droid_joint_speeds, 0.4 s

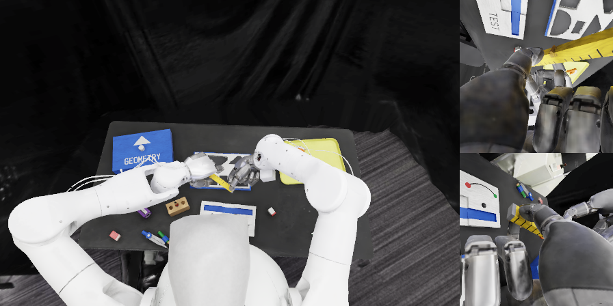R joints 112 -17 -58 72 3 42 -4, 397 -31 175, -78 54 -33, -43 -7 90, 9, tips -40 -88 193, -39 -102 193, -22 -77 99, -3 -78 93, 16 -85 82. L joints 114 -46 -35 111 -94 -1 -5, 430 28 216, 16 -22 -96, 76 -59 26, 30, tips -48 73 197, -49 112 197, -28 75 100, -8 77 94, 9 86 86. Camera 78 -28 1154, 43 -1 -90, -1 -100 0

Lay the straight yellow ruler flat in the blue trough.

[0.00, 0.00, 0.00, 0.00, 0.00, 0.00, 0.00, 1.00, 0.000, 0.000, 0.000, 0.000, 0.000, 0.000, 0.000, 0.000, 0.000, 0.000, 0.000, 0.000, 0.000, 0.000, 0.000, -0.02, 0.04, -0.01, -0.04, 0.01, 0.00, 0.00, 0.70, 0.000, 0.000, 0.000, 0.000, 0.000, 0.000, 0.000, 0.000, 0.000, 0.000, 0.000, 0.000, 0.000, 0.000, 0.000]
